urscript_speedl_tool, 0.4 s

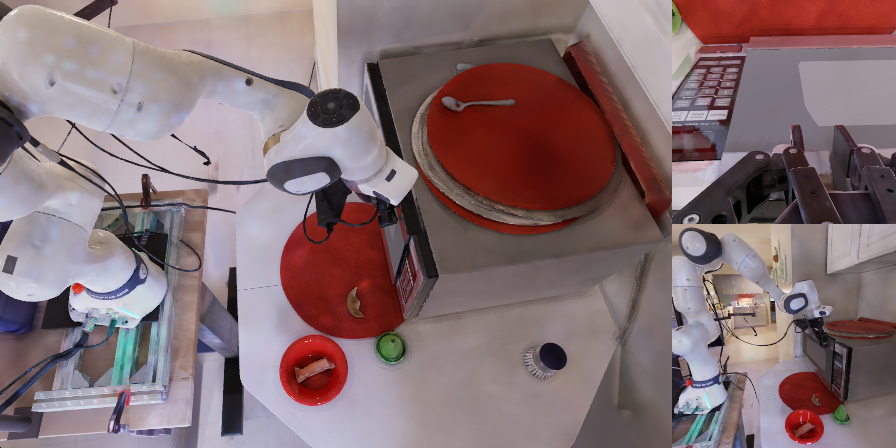R 103 762 418, 32 95 5, -12 -1 99, 28. Camera 1028, -1 89 46, 100 1 0

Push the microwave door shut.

speedl(in_tool([0.069, -0.001, -0.023, 0.00, 0.00, 0.00]), a=5)
rq_move(170)
